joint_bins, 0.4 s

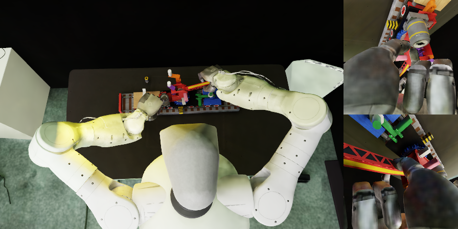R joints 118 -35 -44 96 -68 0 -22, 516 -116 184, 3 17 -98, -100 -7 -4, 13, tips -28 -86 195, -26 -105 196, -15 -76 99, 4 -80 92, 22 -87 79. L joints 123 -45 -59 121 -103 -23 -36, 430 87 187, 33 -25 -91, 84 -37 40, 5, tips -28 96 188, -28 108 187, -12 79 97, 5 80 91, 24 86 80. Camera 3 52 1301, 32 -1 -95, -7 -100 -1

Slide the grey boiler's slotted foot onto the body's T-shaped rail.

128 128 128 128 128 128 128 11 128 128 128 128 128 128 128 128 128 128 128 128 128 128 128 106 130 133 120 88 131 118 0 129 130 126 129 125 126 128 128 128 128 128 128 128 128 128
